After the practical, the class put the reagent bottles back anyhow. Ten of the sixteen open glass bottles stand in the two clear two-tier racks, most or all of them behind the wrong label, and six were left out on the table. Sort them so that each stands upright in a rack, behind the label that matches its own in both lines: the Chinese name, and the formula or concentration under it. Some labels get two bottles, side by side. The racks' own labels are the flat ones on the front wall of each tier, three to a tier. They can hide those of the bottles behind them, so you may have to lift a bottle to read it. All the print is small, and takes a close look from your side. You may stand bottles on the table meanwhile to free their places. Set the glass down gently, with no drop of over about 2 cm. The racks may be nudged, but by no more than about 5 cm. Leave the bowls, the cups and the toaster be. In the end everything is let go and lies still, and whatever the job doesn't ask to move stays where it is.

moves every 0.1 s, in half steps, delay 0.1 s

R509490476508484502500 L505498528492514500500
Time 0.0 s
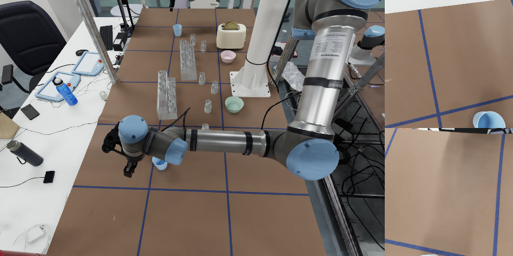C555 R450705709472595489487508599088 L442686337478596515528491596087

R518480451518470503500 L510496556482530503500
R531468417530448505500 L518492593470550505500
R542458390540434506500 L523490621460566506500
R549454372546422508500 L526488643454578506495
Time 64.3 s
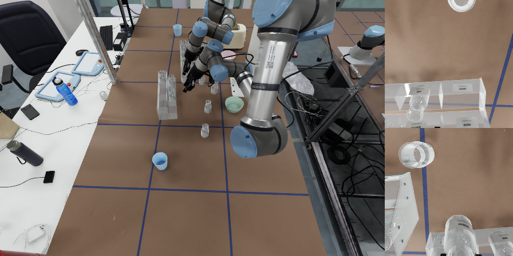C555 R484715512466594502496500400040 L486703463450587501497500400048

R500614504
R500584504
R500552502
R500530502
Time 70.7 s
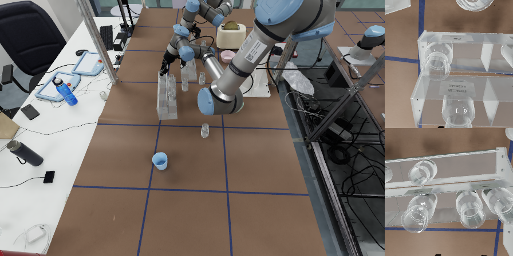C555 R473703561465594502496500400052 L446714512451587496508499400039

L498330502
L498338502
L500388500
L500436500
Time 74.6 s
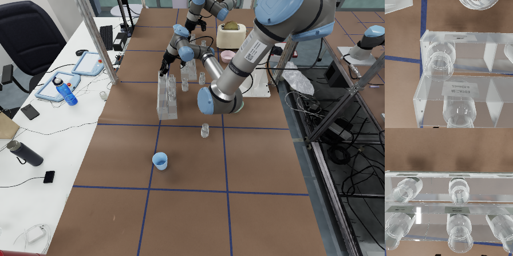C555 R483703578466594497507500400052 L445716513450587496508500400051

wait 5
R490526498 L508470500
R480552495 L518440499
R476574495 L552432500500504500500
R476588495 L582434497
R486578497 L628476495500510500500
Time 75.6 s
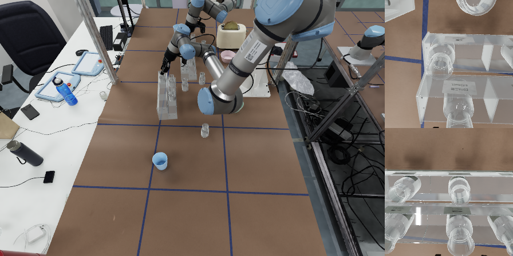C555 R482707577466594497507500400052 L448712513451587496508500400051

R494564500 L668518494500516500500
R500544502 L694548492500518500500
R502526502 L706564492500518500500
R502514502502502500460 L682560493500516500506
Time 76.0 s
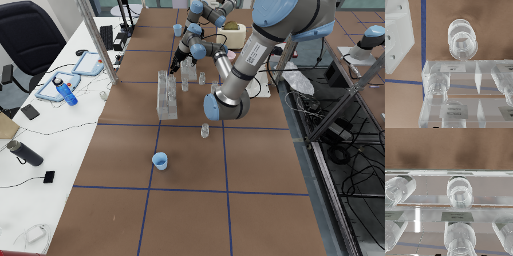C555 R480715577466594497507499400052 L466712513450587499502500400051

R502508500502502500460 L654550494502512500506
R500506500500500500460 L596530496502508500506
R500504500 L550514498502504500506
R500504500500500500460 L520504501
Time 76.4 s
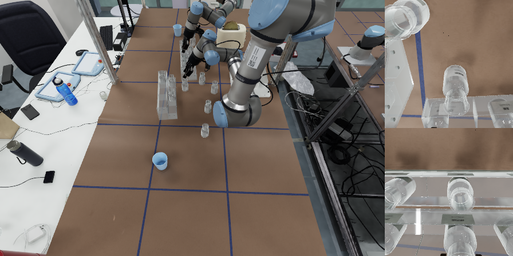C555 R480716577466594498506500400040 L485719512450587501497500400057

R500504500500500500460 L504498502
R502466502500500500460
R502426502
R502378502
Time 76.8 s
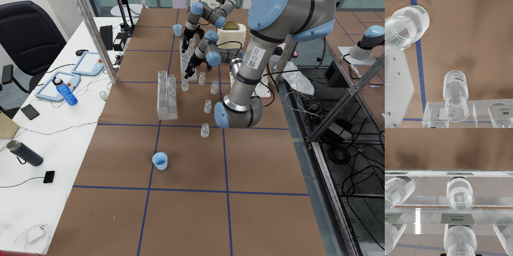C555 R480716577466594498506500400040 L486719512451587502496500400057

R498336500
R498334500
R498342500
R500392502
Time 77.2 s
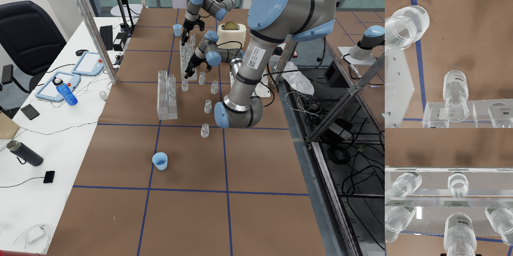C555 R480699577466594498506500400040 L486719512451587502496500400057

R500438502
R500470502
R500488500
R500494500
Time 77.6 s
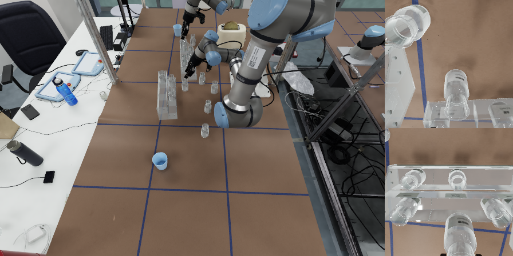C555 R481690577466594498506500400040 L486719512450587502496500400057

R498496500
R498496500
R498496500
R498496500
R500496500
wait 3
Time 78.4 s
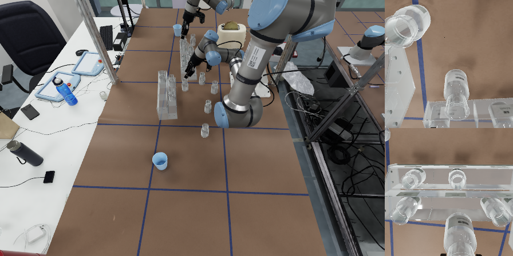C555 R480689577466594498506500400040 L486719512450587502496501400057

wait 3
L490526500
L478552501
L474574501
L474586501
L482576501
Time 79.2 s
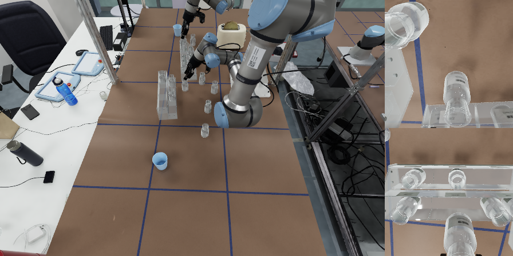C555 R480689577466594497506500400040 L485724512451587502496500400057

L492562500
L498540500
L502524500
L502514500500500500460
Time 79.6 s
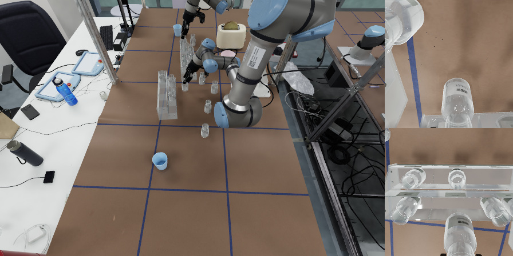C555 R480689577466594497506500400040 L483731512451587502496500400057

L502508500500500500460
L500504500500500500460
hold
L500502500500500500460
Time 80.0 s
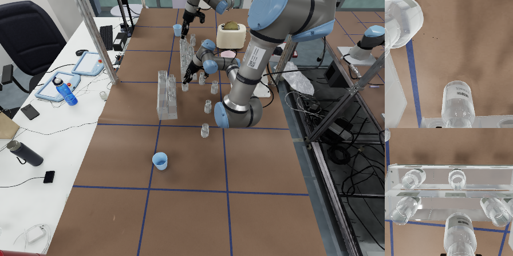C555 R481689577466594498506500400040 L483733512450587502496501400042

L500500500500500500460
L500462500498500500460
L500422498498500500460
L500370498
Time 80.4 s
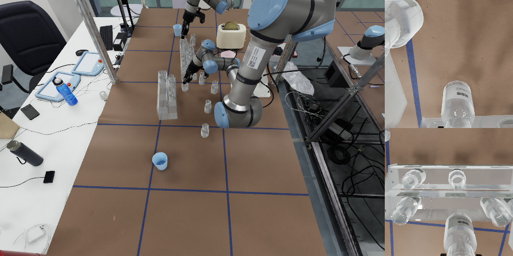C555 R481689577466594498506500400040 L483732512450587502496500400040

L498328500
R499472484 L499322486
R501444466 L499326472
R505442418500502500490 L499364428
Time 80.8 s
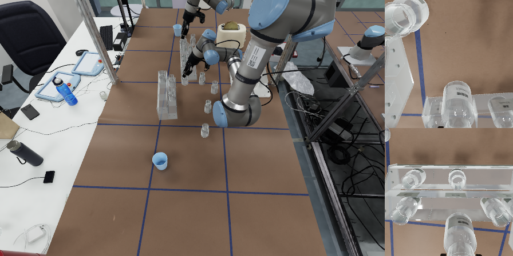C555 R481689577466594498506500400040 L483718512450587501496499400040

R509448374500504500490 L500400388
R513480321500506500490 L500430336
R518512283500508500490 L500450296
R521528263500508500490 L501452276
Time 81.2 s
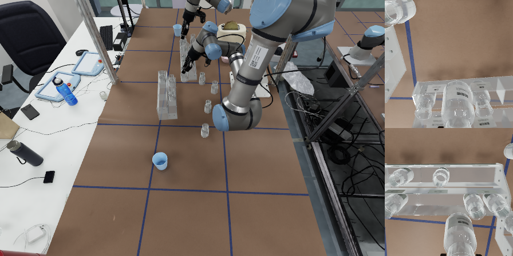C555 R481683564466594498505500400040 L483702500450587501496500400040

R522536253500508500490 L501450268
R522536253500508500490 L503448268
R523534255500508500490 L503446270
R523534259500508500490 L503446280
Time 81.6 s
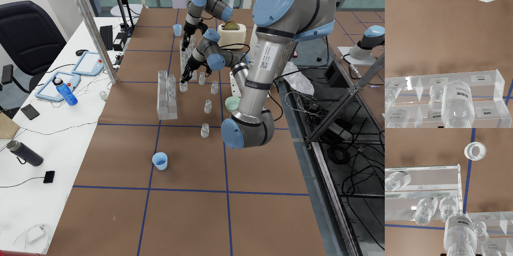C555 R483688535466594500501500400040 L483697472451587501496499400040

R521532259500508500490 L504448288
R521536269500506500490 L503454322
R519540277500506500490 L502460352
R517562313 L502472408
